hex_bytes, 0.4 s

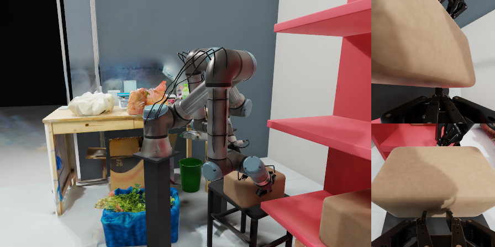R 315 553 1274, 24 79 -56, -92 1 -39, 43. L 401 547 1064, 46 64 62, 63 -72 28, 0. Camera 557, 0 21 98, 100 0 0

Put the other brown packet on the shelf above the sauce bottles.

82380381D80080080083E82B7FE80E800800800FF1
